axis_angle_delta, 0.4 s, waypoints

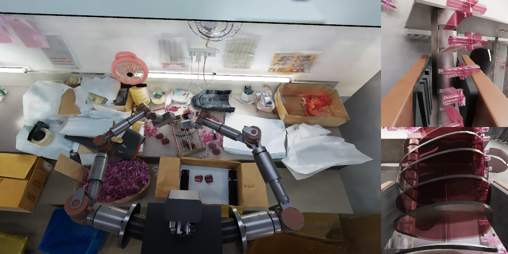R 663 -1 253, 61 19 -77, 30 -95 0, 60. L 677 138 207, 39 -35 -85, 27 -84 47, 17. Camera -94 -12 1430, 52 0 -86, 4 -100 2

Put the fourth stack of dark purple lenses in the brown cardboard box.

right position: -0.2 0.1 3.9; rotation: -0.78 -0.62 0.09 0.2; gripper: 5.7
left position: 0.0 0.0 0.0; gripper: 1.4
